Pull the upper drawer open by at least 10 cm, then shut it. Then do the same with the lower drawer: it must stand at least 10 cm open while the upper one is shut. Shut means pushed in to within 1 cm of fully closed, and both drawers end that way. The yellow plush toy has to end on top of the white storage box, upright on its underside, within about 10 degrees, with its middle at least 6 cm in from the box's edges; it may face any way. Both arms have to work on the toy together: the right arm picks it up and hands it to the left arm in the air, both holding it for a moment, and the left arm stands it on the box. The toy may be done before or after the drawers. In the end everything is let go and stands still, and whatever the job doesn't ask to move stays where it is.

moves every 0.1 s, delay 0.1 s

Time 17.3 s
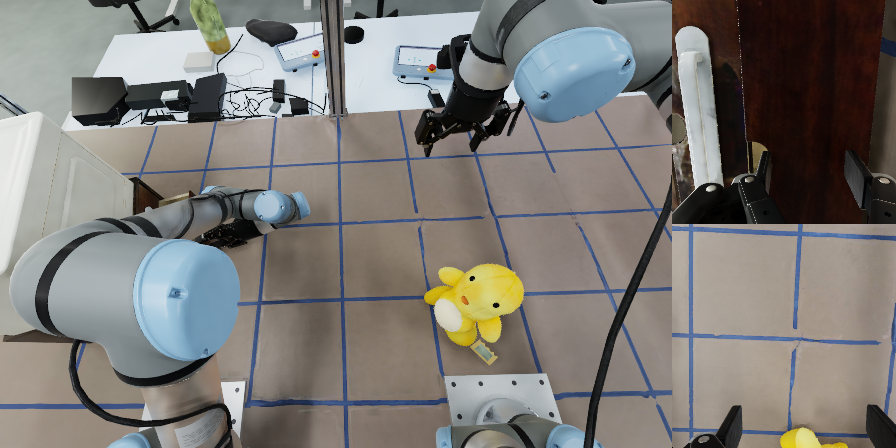C565 R550615344503600501600497507088 L394682322406521472520598505058

L511502504
L506502502
L503502501
L501502501
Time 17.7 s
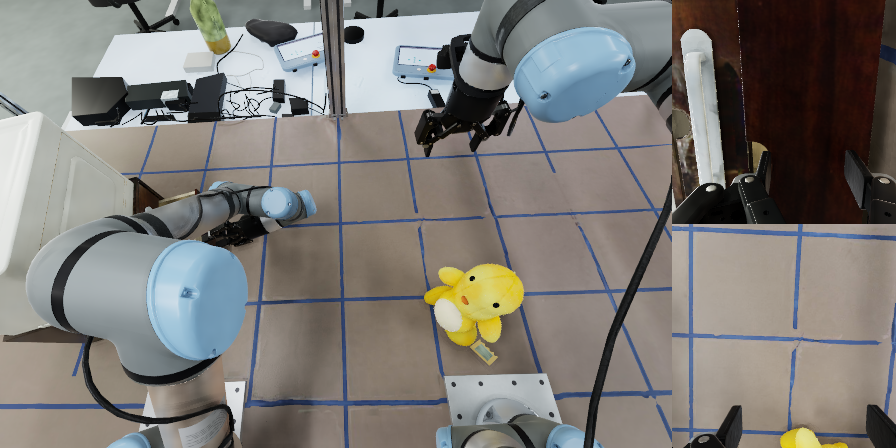C565 R550615344503600501600497507088 L397682323406521472520598505058

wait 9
L499500500
L499497500
L490497498
L482497495500500501500
L467498490500500502500
L454498487
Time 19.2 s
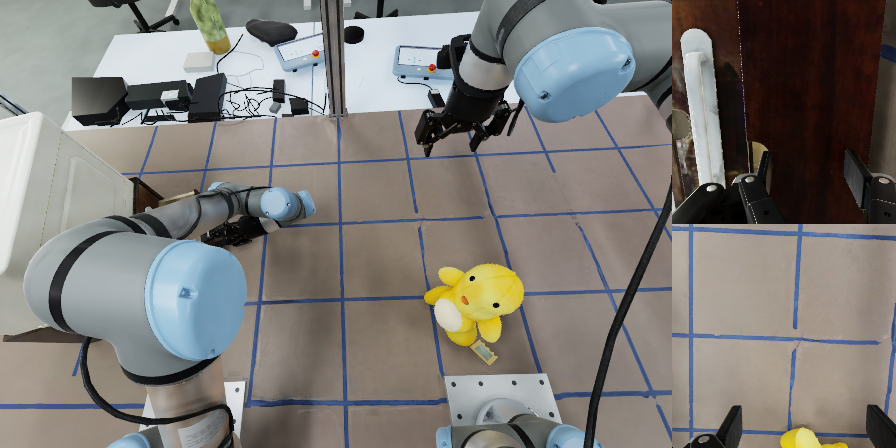C565 R550615344503600501600497507088 L394681322406521472520598505058

L445498484500500503500
L439499483500500503500
L443498484499500503500
L448498485
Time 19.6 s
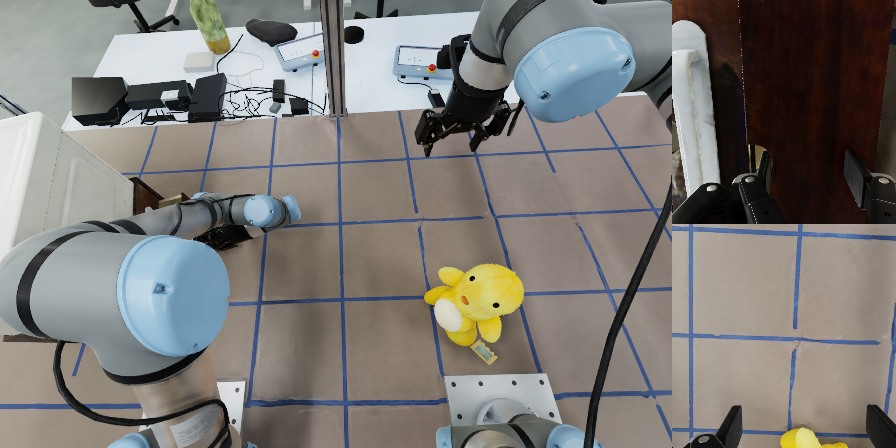C565 R550615344503600501600497507088 L381681319406518472518598505058

L458498488
L466498490
L474498493
L480498494
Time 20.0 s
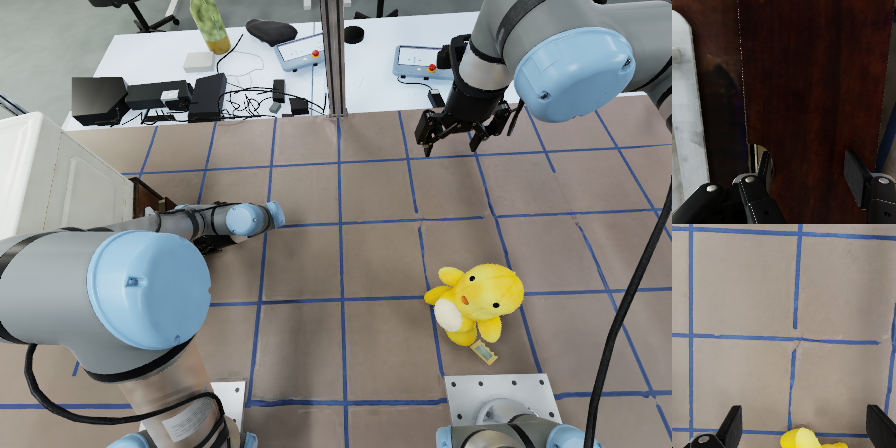C565 R550615344503600501600497507088 L372681316406517472517599504058

L486498497
L491499498
L494499499
L497499500
